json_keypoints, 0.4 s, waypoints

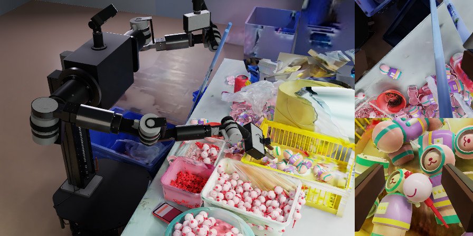R 821 6 112, 63 40 -67, 29 -92 -27, 44. L 306 495 360, 2 1 -100, 66 75 2, 74. Camera 921 -1469 1271, -29 77 -56, 94 35 0
{"right": {"points": [745.8, -41.9, 192.8, 811.6, 35.2, 121.0, 830.5, -23.9, 103.7]}, "left": {"points": [303.8, 492.8, 479.6, 337.2, 529.7, 360.7, 274.9, 459.4, 358.5]}}

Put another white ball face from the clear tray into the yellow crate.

{"right": {"points": [688.3, -54.1, 278.2, 741.8, 23.8, 197.7, 750.0, -34.3, 172.3]}}
